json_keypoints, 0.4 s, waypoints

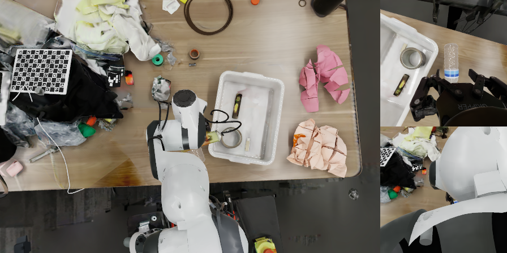R 477 50 108, -30 -5 -95, -24 97 2, 87. Camera 404 61 1352, 10 -1 -100, -9 -100 0
{"arm": {"points": [512.9, 56.0, 222.2, 489.4, -2.5, 106.9, 464.0, 101.6, 109.0]}}

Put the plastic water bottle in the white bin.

{"arm": {"points": [522.4, 63.6, 203.6, 495.0, 2.5, 90.5, 471.4, 107.1, 90.6]}}
